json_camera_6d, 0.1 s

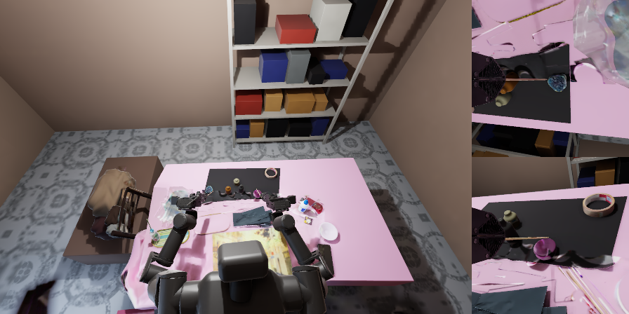R 174 254 1319, -26 -3 97, 6 100 5, 2. L -198 250 1304, 24 3 97, 0 -100 3, 2. Camera 1385, -2 -62 -78
{"right": {"position": [0.174, 0.254, 1.319], "rotation": [0.963, -0.076, 0.257, 0.065, 0.997, 0.051], "gripper": 0.002}, "left": {"position": [-0.198, 0.250, 1.304], "rotation": [-0.970, 0.012, 0.241, -0.005, -0.999, 0.032], "gripper": 0.002}}

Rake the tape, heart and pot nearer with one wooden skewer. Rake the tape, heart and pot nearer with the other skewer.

{"right": {"position": [0.175, 0.237, 1.318], "rotation": [0.965, -0.073, 0.253, 0.062, 0.997, 0.050], "gripper": 0.000}, "left": {"position": [-0.199, 0.237, 1.288], "rotation": [-0.971, 0.016, 0.239, -0.006, -0.999, 0.040], "gripper": 0.000}}
